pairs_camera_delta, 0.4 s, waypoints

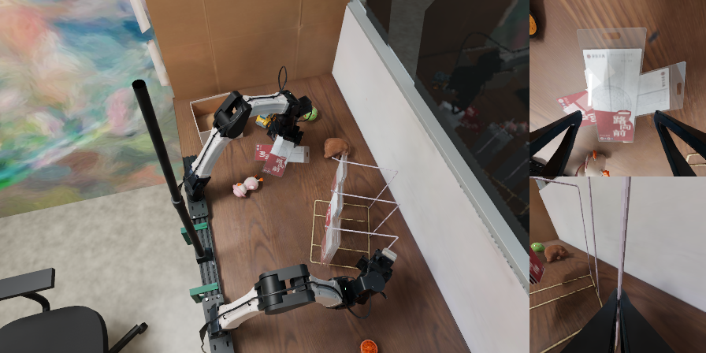R 385 243 1133, 60 -58 55, 79 53 -31, 3. L 82 -144 1475, -2 51 86, 94 32 -16, 91. Camera 1240, 0 -52 -85

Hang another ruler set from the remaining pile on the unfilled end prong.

R: grip=-3 | L: position x=-6 y=+7 z=+16 rotation rx=-1.9 ry=-0.6 rz=-1.1 grip=+1
